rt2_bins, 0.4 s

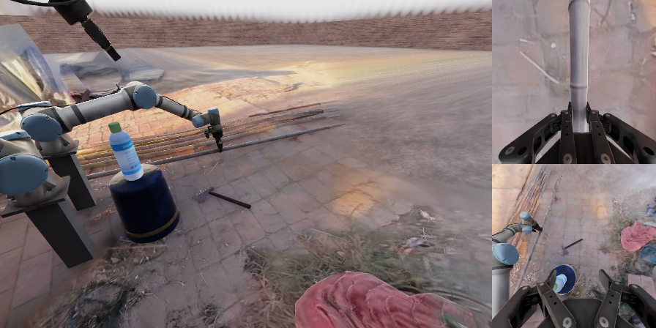R 368 -250 790, 48 2 -88, 4 -100 -1, 88. L 880 231 114, 7 -1 -100, 19 98 0, 27. Camera 353 -1073 848, 43 74 -52, 86 -50 0

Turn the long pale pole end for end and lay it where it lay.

0 128 128 128 128 128 128 0 129 127 123 128 128 128 254
